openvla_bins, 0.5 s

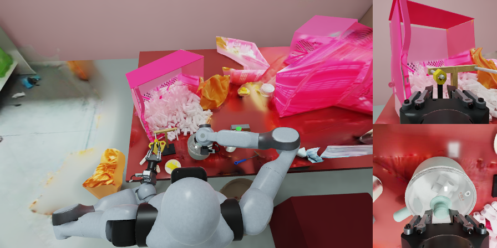R 89 105 1284, -3 16 99, -100 4 -4, 34. L -174 114 1202, 10 -82 56, 99 9 -6, 29. Camera 1256, 0 -56 -83

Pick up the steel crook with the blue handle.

142 102 113 127 129 128 0 138 163 109 126 132 138 82
